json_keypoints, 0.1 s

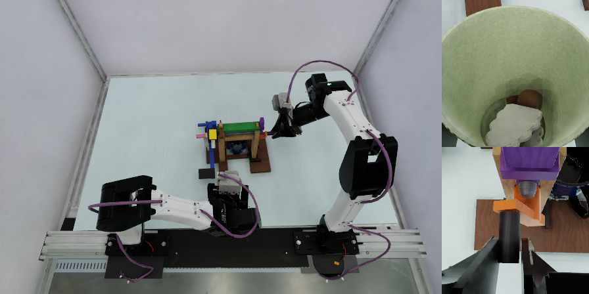R 316 -148 179, -6 86 -51, 100 7 0, 13. L 157 2 60, 89 -9 -45, -9 -100 3, 74. Camera -185 7 961, 50 2 -87, 0 -100 -3
{"right": {"points": [323.5, -250.4, 240.2, 300.2, -148.7, 178.6, 332.8, -146.5, 178.6]}, "left": {"points": [50.2, 12.9, 114.9, 152.5, -44.6, 61.9, 160.5, 48.5, 58.7]}}

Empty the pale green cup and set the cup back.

{"right": {"points": [323.3, -250.5, 239.9, 306.3, -148.4, 178.4, 326.3, -147.1, 178.3]}, "left": {"points": [38.4, 14.2, 143.6, 138.9, -31.7, 85.3, 141.5, 37.4, 77.0]}}
